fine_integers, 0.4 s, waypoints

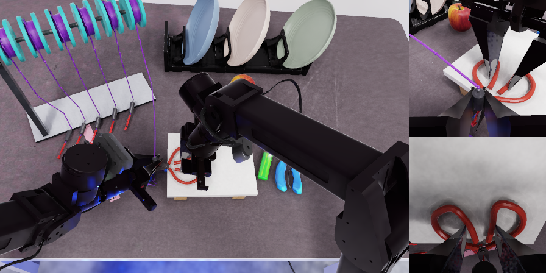R 306 -31 85, -1 35 -94, -100 -3 0, 29. L 298 26 106, 58 -69 -44, -77 -64 0, 11. Camera 8 -19 712, 50 -8 -86, -3 -100 8
30569,-3142,8526,-20602,20031,3674,2947,29830,2621,10631,21238,-9854,13206,1051

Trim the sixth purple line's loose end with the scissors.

30591,-3131,8532,-20621,20031,3641,6888,29759,2604,10622,21228,-9856,13209,0
